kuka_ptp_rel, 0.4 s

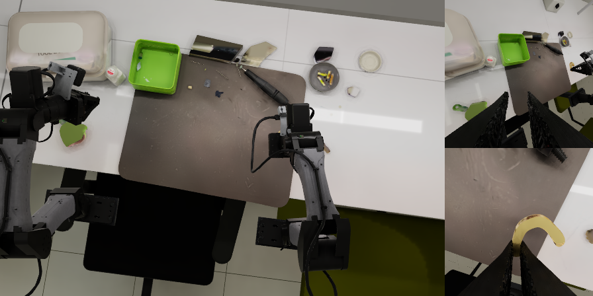R joints 11 82 50 -50 -10 1, 244 -233 75, 10 20 -98, 17 -97 -18, 11. L joints 7 69 71 -66 31 11, 273 257 246, 43 -46 -78, -29 -89 36, 32. Camera 49 -103 1337, 13 2 -99, 13 -99 0

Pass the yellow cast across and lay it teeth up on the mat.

R: PTP_REL {A1 -0.53, A2 -0.77, A3 3.04, A4 -1.74, A5 -16.65, A6 1.45}
R: GRIP(0.0)
L: PTP_REL {A1 -4.52, A2 -0.83, A3 -12.35, A4 15.74, A5 10.92, A6 -3.02}
L: GRIP(32.1)
